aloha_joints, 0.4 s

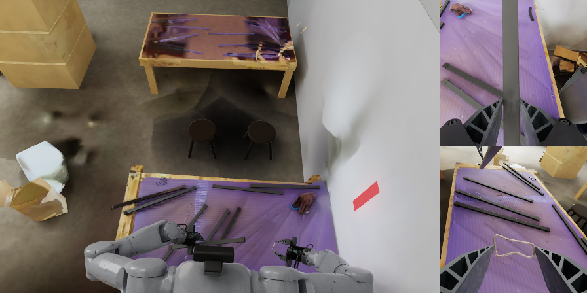R joints -75 -14 9 -75 28 -47 16, 237 -307 251, 36 73 -57, 93 -30 21, 46. L joints 65 -37 -12 -94 -18 5 -29, 244 64 218, 2 -67 -74, -100 -2 0, 20. Camera -83 -2 1643, 55 0 -84, 4 -100 3
[1.130, -0.641, -0.210, -1.641, -0.307, 0.092, -0.515, 0.24, -1.314, -0.252, 0.160, -1.304, 0.489, -0.823, 0.288, 0.56]

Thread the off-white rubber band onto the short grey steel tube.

[1.129, -0.641, -0.210, -1.641, -0.307, 0.092, -0.515, 0.00, -1.297, -0.226, 0.180, -1.479, 0.462, -0.727, 0.254, 0.43]
